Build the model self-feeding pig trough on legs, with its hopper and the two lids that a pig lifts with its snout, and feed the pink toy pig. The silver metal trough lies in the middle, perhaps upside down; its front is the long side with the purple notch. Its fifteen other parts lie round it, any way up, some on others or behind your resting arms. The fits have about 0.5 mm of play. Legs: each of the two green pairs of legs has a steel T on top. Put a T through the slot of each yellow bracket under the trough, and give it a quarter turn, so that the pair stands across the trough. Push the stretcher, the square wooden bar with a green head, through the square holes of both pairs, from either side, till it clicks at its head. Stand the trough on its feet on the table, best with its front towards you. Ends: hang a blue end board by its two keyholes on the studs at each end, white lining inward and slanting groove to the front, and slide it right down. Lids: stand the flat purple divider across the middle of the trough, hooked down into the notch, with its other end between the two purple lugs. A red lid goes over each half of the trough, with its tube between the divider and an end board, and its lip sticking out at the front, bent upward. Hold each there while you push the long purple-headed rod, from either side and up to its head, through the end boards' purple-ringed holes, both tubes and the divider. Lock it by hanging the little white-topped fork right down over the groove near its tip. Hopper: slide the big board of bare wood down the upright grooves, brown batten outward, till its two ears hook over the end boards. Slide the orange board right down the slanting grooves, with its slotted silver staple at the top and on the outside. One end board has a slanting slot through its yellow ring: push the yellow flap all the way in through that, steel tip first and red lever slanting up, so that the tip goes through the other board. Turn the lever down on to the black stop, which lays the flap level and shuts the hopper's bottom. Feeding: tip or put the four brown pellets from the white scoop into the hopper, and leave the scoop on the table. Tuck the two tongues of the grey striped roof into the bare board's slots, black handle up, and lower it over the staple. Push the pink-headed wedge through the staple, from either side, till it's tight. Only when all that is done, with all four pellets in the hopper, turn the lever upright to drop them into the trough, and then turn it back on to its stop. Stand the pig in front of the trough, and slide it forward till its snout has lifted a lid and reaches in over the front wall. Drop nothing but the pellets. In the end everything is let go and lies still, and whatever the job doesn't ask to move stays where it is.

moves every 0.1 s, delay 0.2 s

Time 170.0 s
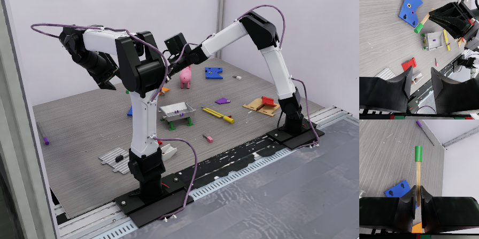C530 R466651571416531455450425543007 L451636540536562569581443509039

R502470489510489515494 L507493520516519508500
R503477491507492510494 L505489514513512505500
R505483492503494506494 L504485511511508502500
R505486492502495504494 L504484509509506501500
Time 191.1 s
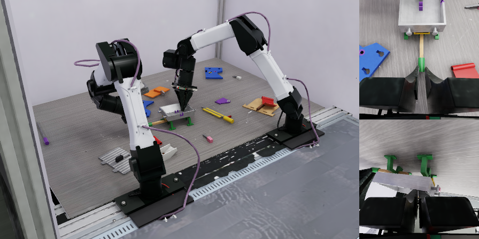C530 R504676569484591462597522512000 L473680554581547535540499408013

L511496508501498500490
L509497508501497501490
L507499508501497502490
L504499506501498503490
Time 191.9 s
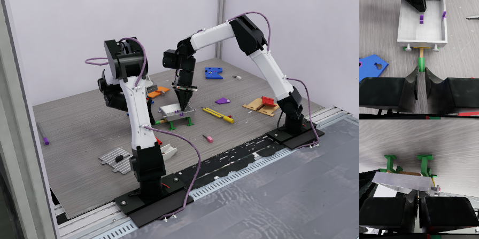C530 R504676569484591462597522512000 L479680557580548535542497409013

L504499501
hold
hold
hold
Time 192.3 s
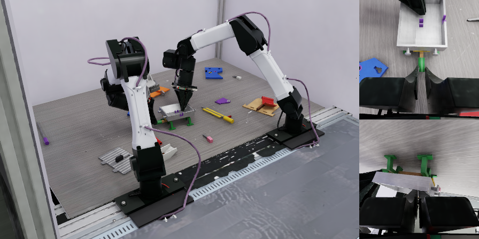C530 R504676569484591462597522512000 L481680557580548536542498409013

hold
hold
hold
hold
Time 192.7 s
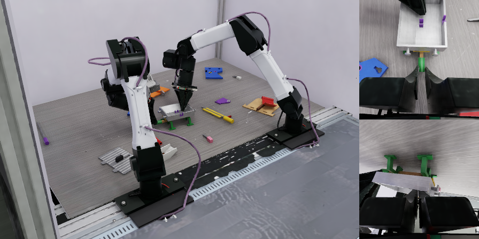C530 R504676569484591462597522512000 L481680557580548536542499409013

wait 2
L499499503
L499498507502502500490
L499498508
L500499506501501500490
L503501502499501499490
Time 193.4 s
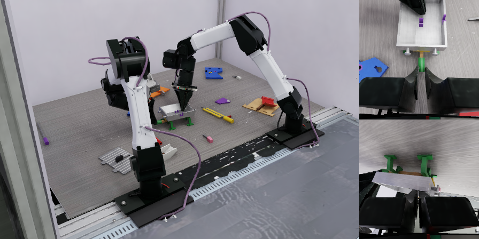C530 R504676569484591462597522512000 L480680557579549536542499409013

L503501502
L502501502
L502501502
L502501502
L502501502
L502501502
L501501502
L501500502
L503501502
L505501501500499499490
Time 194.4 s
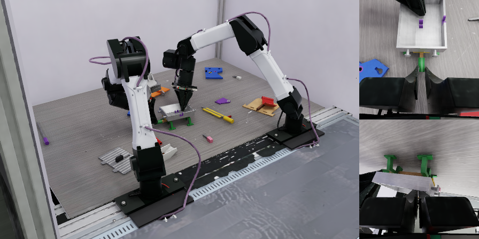C530 R504676569484591462597522512000 L481680558579549536541500409013

L506501501
L507501501
L510499500501500497490
L510497499502501496490
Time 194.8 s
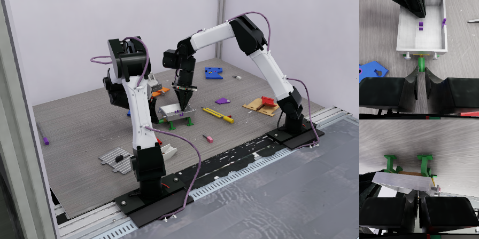C530 R504676569484591462597522512000 L483680559580549535541498409013

L510496499502501496490
L512494499503502495490
L515493500503502494490
L518491500504503493490
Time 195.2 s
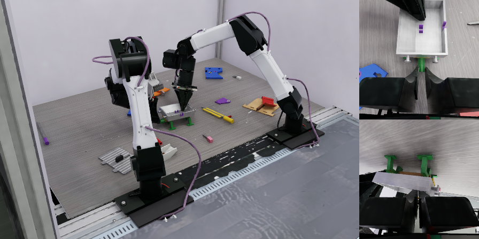C530 R504676569484591462597522512000 L484680559580549535541498409013

L520489500504503492490
L521488500505504491490
L522486499505504490490
L520486498504504490490
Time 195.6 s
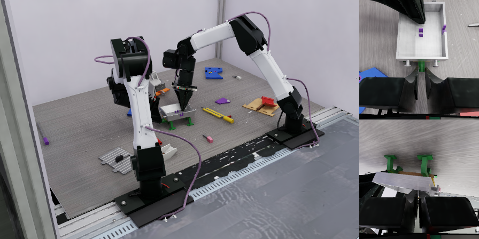C530 R504676569484591462597522512000 L486680560580549534540499408013

L522485498504504490490
L524484499505505489490
L526483499506505489490
L527482500506506489490
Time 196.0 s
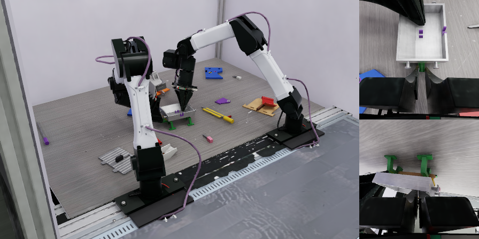C530 R505676569485591462597521512000 L486680560580548534540499408013

L528480502507507488490
L528480502507508488490
R498500500 L526480502507507488490
R497500500 L524480501506506488490
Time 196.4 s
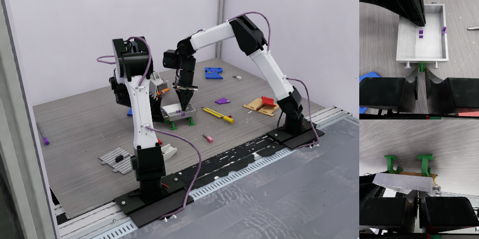C530 R506676569486592462597519512000 L488680561581548534539499408013

R496501500 L523480502506506488490
R496501500 L522480501506506488490
R496500500 L522480501506506488490
R495500500 L521480501506506488490
R495500501500500503500 L520480501506505488490
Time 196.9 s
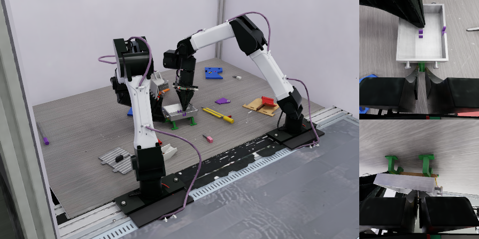C530 R506676569487592462598518512000 L489680561581548533538499408013

R494501501500500503500 L519481501506505488490
R493501501500500504500 L517481501505504488490
R493501501500500504500 L516481501505504489490
R492501501500500504500 L514482500505504489490
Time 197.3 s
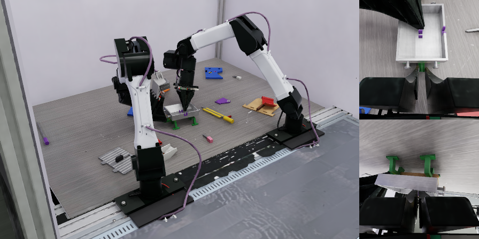C530 R507676569488592462598517512000 L490680561582548532537500407013

R492501501500500505500 L513482500505503489490
R491501502500500505500 L512482500505503489490
R491501502500500505500 L512482500505503489490
R491501502500500505500 L512483500504503489490
R491501502500500505500 L511483500504503490490
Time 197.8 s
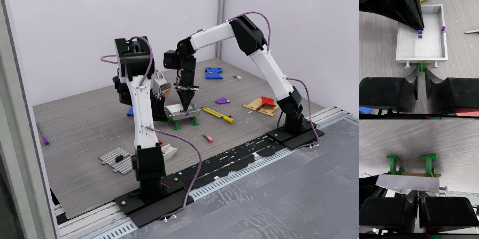C530 R507676568489592461598517512000 L491679561582547532536500407013

R491501502500500505500 L511483500504503490490
R491501502500500505500 L511484500504503490490
R495502502501500503500 L505493500502501496490
R500503502501500500500 L498502500499500502490
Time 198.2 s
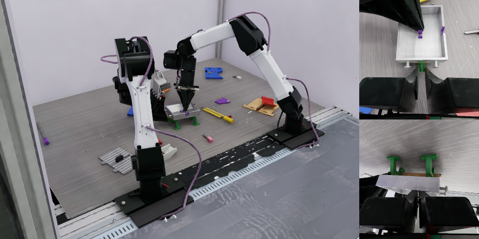C530 R507675568489592461598517512000 L491679561583546532536499407013

R499503502 L497502500
R499503502 L497502500
R498503502 L497502500500499502514
R498503502 L496501501500499502508
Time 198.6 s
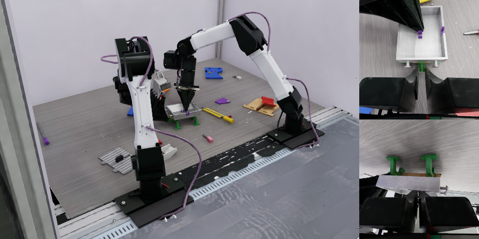C530 R508675568490592461598516512000 L492679561583546532536499407013

R497503502 L496502500500499502507
R497502501 L490506500499497505500
R496502501 L490506500499498505500
R496502501 L490505500499498504500
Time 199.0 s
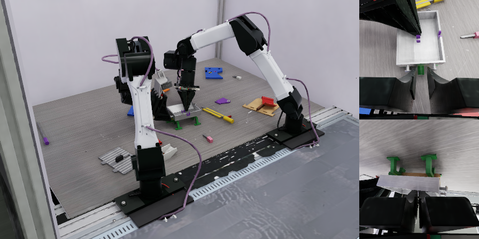C530 R508676569491592462598515512000 L493678561585544531534499406022

R496502501 L484499502500497504500
R497502501 L478493503501497505500
R498481500 L474490499500497504500
R500460499500500501500 L472489493498498504500
R498454499 L465487487496497505500
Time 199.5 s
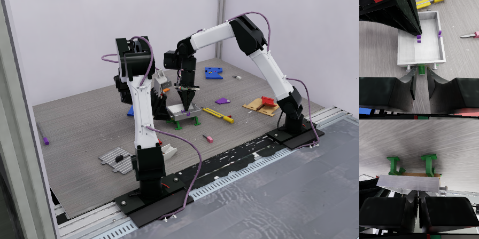C530 R508676569490592462598515512000 L492677561584544531534500406021

R498451495498500502500 L461485483494497506500
R503463490495500501500 L460491493483489513513
R507472486493500500500 L461499503472482520513
R506477485493500500500 L460499513466473525526
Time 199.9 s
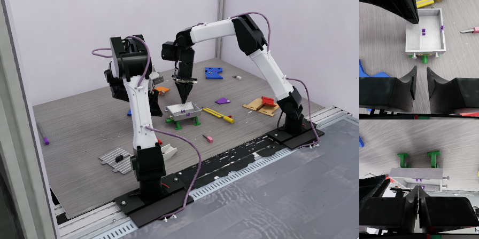C530 R505668572489594468598516513000 L482671561582546534538500407024

R504478486493500501500 L456496517464466527517
R502478487494500502500 L451494520467456526529
R501478487494500503500 L445494522469449526518
R500480489494500503500 L442499531477442523528
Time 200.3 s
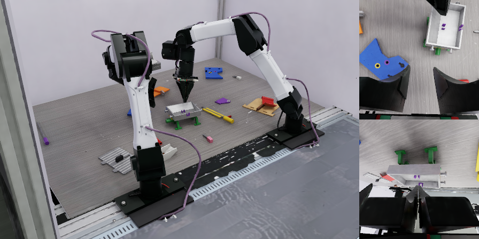C530 R507668572492594468598513513000 L473664569563568538558492419053

R499482489495500504500 L442501541484439522517
R498483492496500504500 L452517544490444517516
R498487494498500504500 L460527549496450513505
R498492497 L473547534495464509500
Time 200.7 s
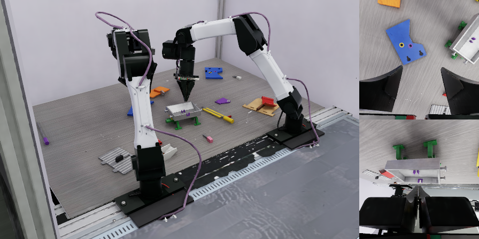C530 R507665570491593464598514513000 L463658580530582548589494455082

R498497499 L481559520494475506500
R499502500 L484550515496484506500
R500504501 L485539513498488506500
R500504501 L484527511499491507500
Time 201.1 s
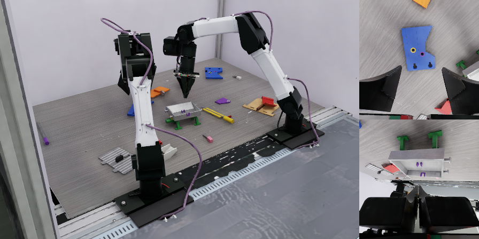C530 R507662569489592463598517512000 L461670587517586548597494477085

R500504501 L484520508499492507500
R500504501 L483516506499493507500
R500504501 L483515505499493507500
R500504501 L483515505499493507500
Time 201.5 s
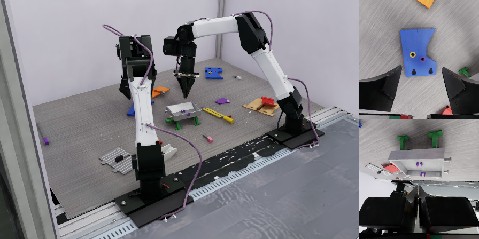C530 R507662569489592463598517512000 L462673588516586548598494479085

R500503501 L483514505499493507500
R500503501 L484513503499494506500
R500503501 L487509502499496505500
R500503501 L490502501500497504500
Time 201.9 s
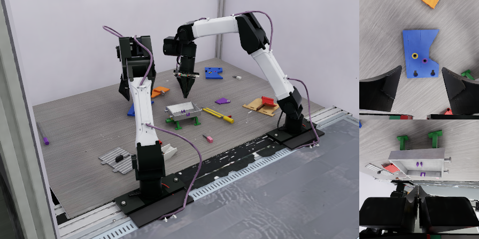C530 R507662569489592463598517512000 L460676589512587548598496482085

R500503501 L493499500501498502500
R500503501 L496499499
R501503501 L498499499
R501503501 L501500497
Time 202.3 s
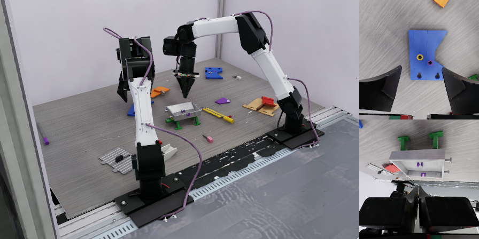C530 R507662569488592463598518512000 L458677590508587549599500484085

R501503501 L502500497
R501503501 L502500497
R501503501 L501498498
R501502501 L501498498
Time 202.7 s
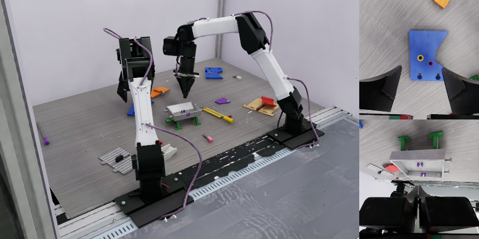C530 R507662569488592463598518513000 L458677590508587549599500484085

R501502500 L501498498
L501497499
L501496500
L501495501
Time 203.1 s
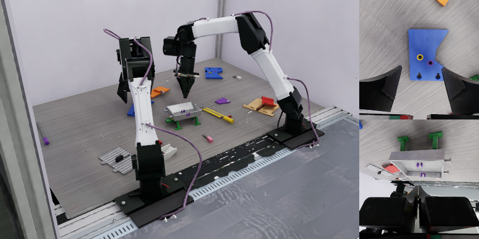C530 R507662569489592463598517513000 L458678589508587548599500484085

L501495501
L501495501
L501495501
L500496501
L500500506
L501504510
L501507513502500500500
L501510515
L500516513
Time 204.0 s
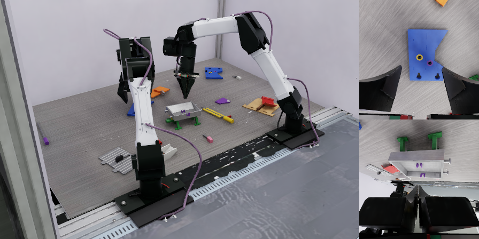C530 R507662569489592463598517513000 L458677590508587549599500484085

L500519513
L500522511
L500523510
L500523510498500500500
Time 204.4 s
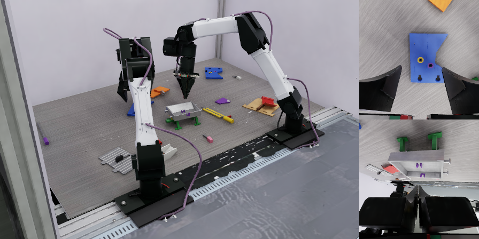C530 R507662569489592463598517513000 L458678591508586550599500484085

L500521509
L500520508
L501517505
L501515505
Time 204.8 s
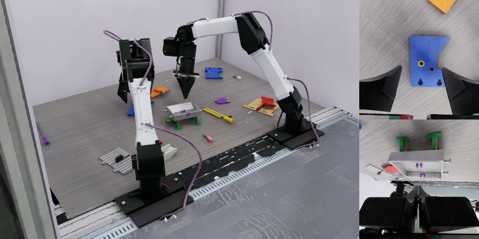C530 R507662569489592463598517513000 L457680593508586550599500484085

L501514505
L501514503
L502510501
L502504501
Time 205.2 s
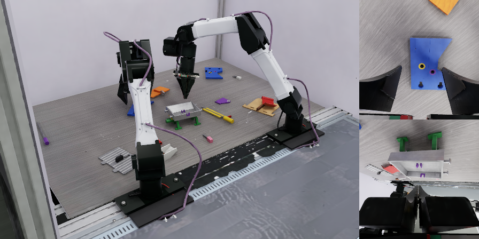C530 R507662569489592463598517513000 L457683593508587549599499484085

L501498502
L501497502
L499497502
L499498502
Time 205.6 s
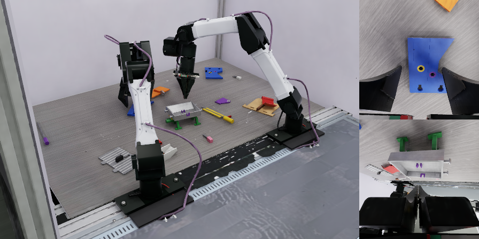C530 R507662569489592463598517513000 L458685593509587548599499484085

L498498502
L499498501
hold
hold
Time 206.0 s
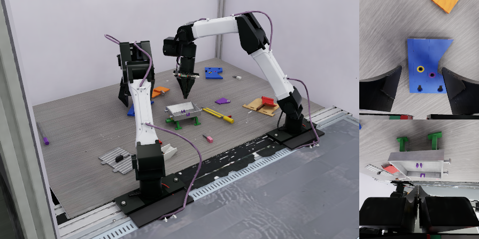C530 R507662569489592463598517513000 L458684594509587548599499484085

hold
L499499499500500501460
L499499500500500500460
L500499500500500500460
L500500499500500500460
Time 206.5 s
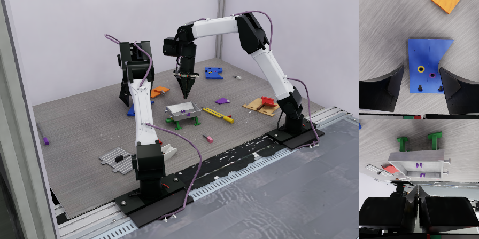C530 R507662569489592463598517513000 L458684594508587548599499484060

L500499499500500500460
L500500499500500500460
hold
hold
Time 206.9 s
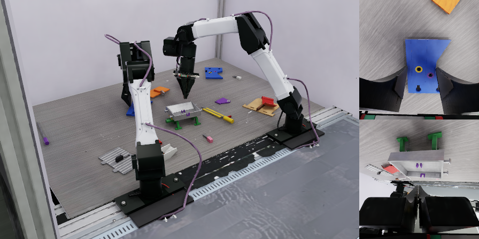C530 R507662569489592463598517513000 L458684594508587548599499484060

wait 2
R499490507499500508514 L502485494499500499490
R498479514497499516507 L505469488497500498490
R497462522499498525509 L509457493500502496490
R493441530502498534500 L513444501504504494490
R487413542510497546511 L516439509516507485490
R482394547516495555509 L518439512525510476490
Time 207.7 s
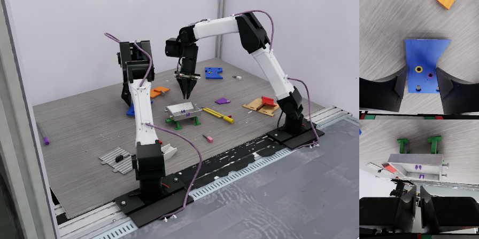C530 R508661573480590461596527512009 L458681592509588546599498484060

R478395555522493557515 L523439505529515471490
R474400563526492557510 L524438502531517469490
R461432566525493547513 L523439499529518472490
R452461565523494538508 L528439495528520475490
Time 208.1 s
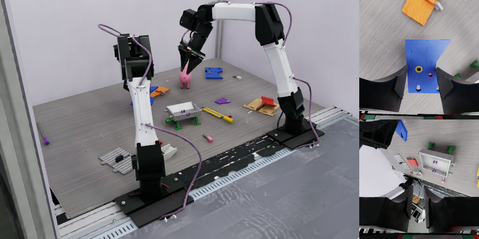C530 R504636589442577474575563520026 L464667594531573560595481474060

R445490546516495525506 L529442495524519480490
R442512529510496515500 L527447494522518485490
R452517515504496509500 L518459496516513489490
R460510505503496508500 L511471496511509493490
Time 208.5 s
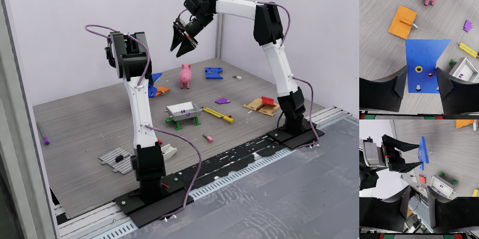C530 R493634606426565483558575531033 L470655593552552567585471456060

R473494504504498508500 L505481496507505495490
R484483505504499509500 L502486496505504496490
R489477507505500509500 L501487495504503496490
R490477506505500509500 L501487495504503497490
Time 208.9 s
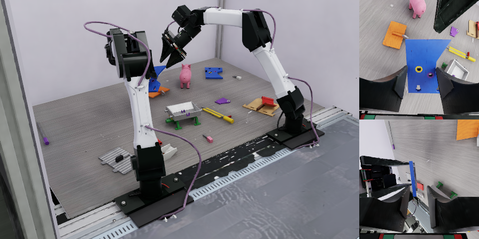C530 R485642605427565480558575532033 L473651593557546568582471450060

R491478506504500508500 L501488496503502498490
R492478505504500508500 L502490497502502498490
R493480504504499507500 L502494499
R495486502503499505500
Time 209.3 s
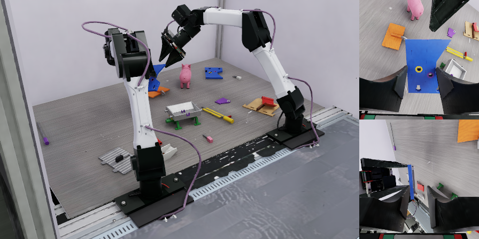C530 R484640607425563482556576533033 L473648592560542568580470448060

R498490500501499503500
R500494499 L499502501
R501497498 L499502501
R501498499 L499502501
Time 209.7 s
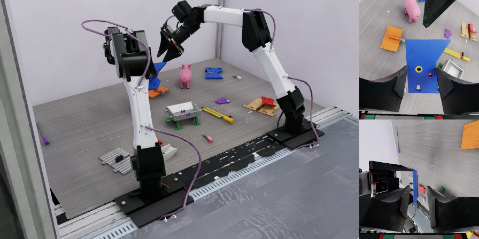C530 R482637607422561483553577535033 L473647592561541568579470447060

L499502501
L499502501
L499502501
L499502501
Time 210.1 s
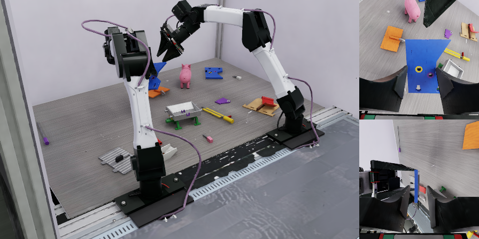C530 R482636607422560483552578535033 L473647592561541568579470447060

R502501499 L499502501
R502501499 L499502501
R502501499 L499502501
R502501499 L499502501
R502501499 L499502501
R502501499 L499502500
L499503500
L499504500
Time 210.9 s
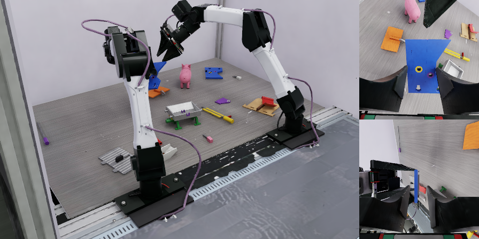C530 R482636607422560482552578535033 L473647592561541568579470447060

L499503500
L499503500
R498501499 L499503501
R495502498501500500500 L499503501
R493502497 L499502501
R490502496502500499500
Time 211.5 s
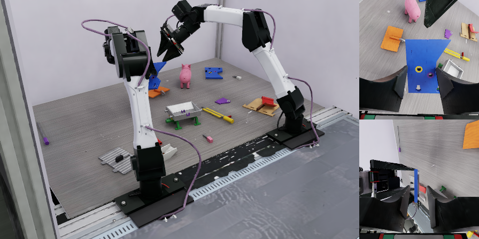C530 R482637607422560482552578535033 L473647592561542568579470447060

R489503495
R489503497503500499500
R491505500
R493506503
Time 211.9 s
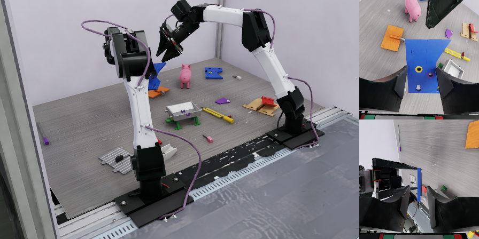C530 R481636605422560481552578536033 L473648592561542568579470447060

R494507504
R495508504
R495508503
R496510502
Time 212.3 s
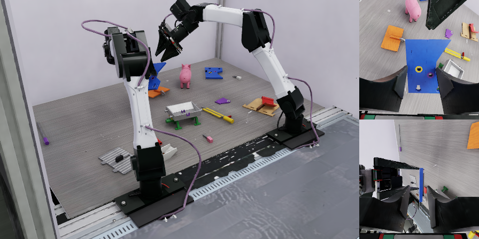C530 R480634605422560483551577537033 L473648592561542568579470447060

R497510501
R498506501
hold
R500497500
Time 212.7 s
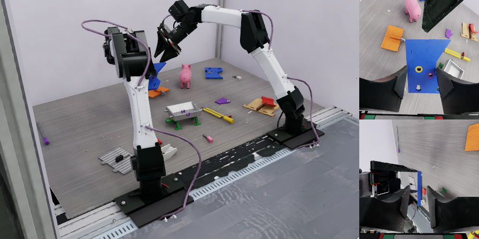C530 R479638606423562483553576537033 L473648592561542568579470447060

R500497500
R500497500
R500497500
R500497500
R500497500
R500498500
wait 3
R494501500501500502500
R489502500
R486503501502500503500
R486504501502500503500
R488509500501500501500
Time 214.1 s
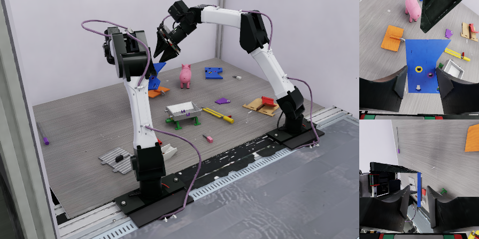C530 R478637606422561484552577537033 L473648592561542568579470447060

R490512500
R491513500
R491514499500500499500
R491515499
